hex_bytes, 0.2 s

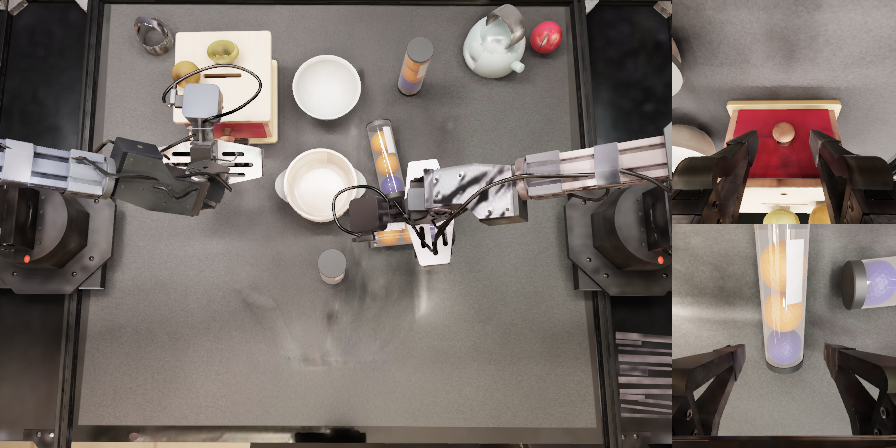R 146 878 158, 9 100 0, -9 1 100, 63. L -174 860 275, 1 84 54, -100 1 0, 45. Camera 943, 0 98 18, 100 0 0

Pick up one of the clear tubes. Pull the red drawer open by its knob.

80080080080080080001C7FC7FE8317A47D67DF4DB
